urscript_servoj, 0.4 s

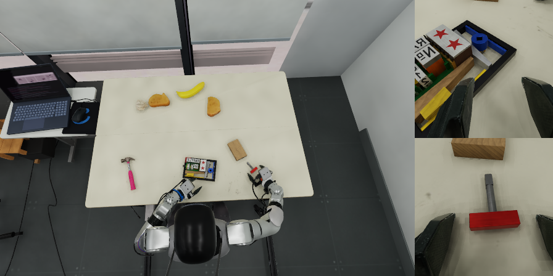R joints -9 -52 21 50 44 -20 46, 269 -303 10, 75 41 -52, 47 -88 -1, 77. L joints 0 30 -31 -27 -10 30 -24, 214 6 59, 48 -74 -47, -84 -54 0, 44. Camera 68 -35 1104, 35 -2 -94, -7 -100 0
servoj([-0.1573, -0.9125, 0.3654, 0.8692, 0.7758, -0.3576, 0.8109]) # right
rq_move(15) # right
servoj([-0.0065, 0.5192, -0.5400, -0.4732, -0.1688, 0.5311, -0.4203]) # left
rq_move(117) # left

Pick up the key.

servoj([-0.1584, -0.9096, 0.3672, 0.8615, 0.7707, -0.3533, 0.8042]) # right
rq_move(155) # right
rq_move(114) # left
